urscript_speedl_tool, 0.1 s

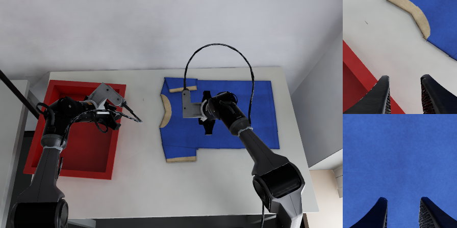R 112 931 417, -12 97 23, -2 -23 97, 28. L -175 834 386, 45 82 36, 71 -8 -69, 27. Camera 1035, 0 91 42, 100 0 0

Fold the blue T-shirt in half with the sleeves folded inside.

speedl(in_tool([0.086, -0.118, 0.023, 0.23, -0.08, -0.04]), a=5) # right
rq_move(179) # right
speedl(in_tool([-0.029, 0.023, -0.069, -0.14, 0.37, -0.56]), a=5) # left
rq_move(180) # left
